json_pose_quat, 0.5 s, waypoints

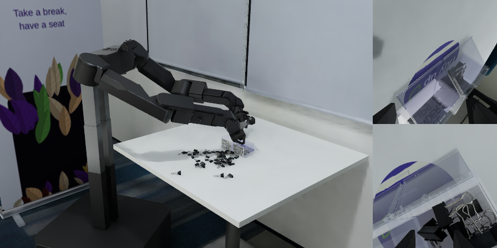R 633 96 65, 30 52 -80, 49 -80 -34, 28. L 598 264 58, 40 -72 -56, 62 -24 75, 60. Camera 987 -1670 802, -32 88 -34, 94 34 0
{"right": {"position": [0.633, 0.096, 0.065], "rotation": [0.234, -0.924, -0.211, -0.215], "gripper": 0.028}, "left": {"position": [0.598, 0.264, 0.058], "rotation": [0.468, 0.787, 0.401, 0.017], "gripper": 0.060}}

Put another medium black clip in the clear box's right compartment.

{"right": {"position": [0.627, 0.092, 0.085], "rotation": [0.234, -0.923, -0.218, -0.215]}, "left": {"rotation": [0.467, 0.787, 0.402, 0.018], "gripper": 0.061}}
